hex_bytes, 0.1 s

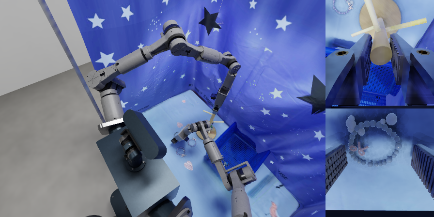R 99 1097 549, -18 93 32, -69 11 -72, 67. L 305 849 589, -1 100 1, 52 0 86, 19. Camera 1117, 0 82 58, 100 0 0

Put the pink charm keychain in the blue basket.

7E97F371580A80E83427E8028047FA7FA80998BD74
